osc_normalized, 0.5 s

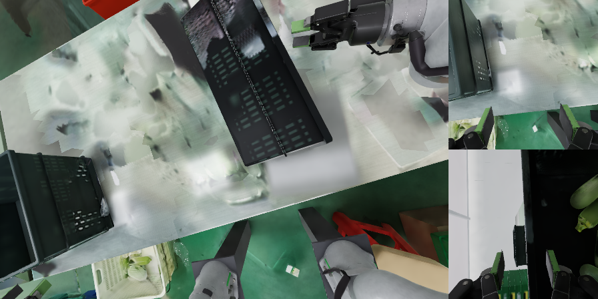R 699 -223 387, 33 93 -14, 1 -15 -99, 59. L 270 550 467, 47 2 -88, 1 -100 -2, 87. Camera 418 -84 857, 13 20 -97, -24 -94 -22

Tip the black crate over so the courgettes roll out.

[0.011, -0.015, -0.018, 0.024, -0.001, 0.086, 0.56, 0.000, 0.000, 0.000, 0.000, 0.000, 0.000, -1.00]
